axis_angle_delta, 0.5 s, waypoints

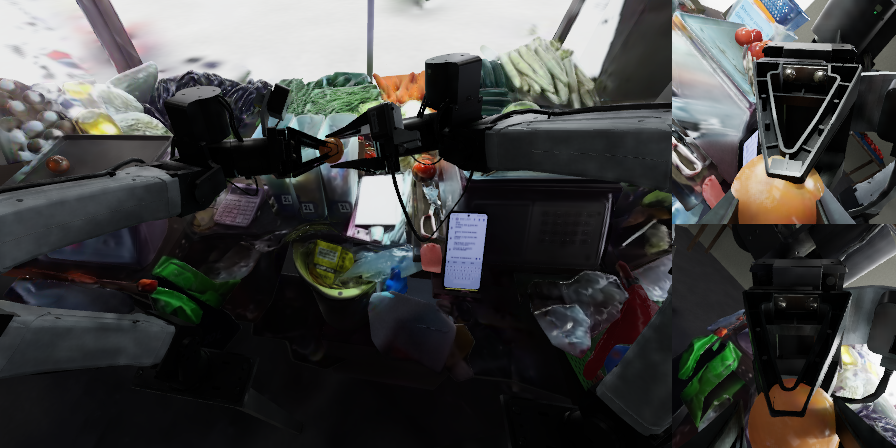R 294 81 372, -24 97 -10, 68 24 70, 42. L 295 96 370, 31 -95 -9, -64 -28 72, 31. Camera -77 3 651, 62 16 -77, 16 -98 -7

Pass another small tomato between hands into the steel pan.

right position: 0.5 0.1 -0.1; rotation: -0.07 0.34 -0.94 1.4; gripper: 4.2
left position: 0.0 0.0 0.0; gripper: 2.8
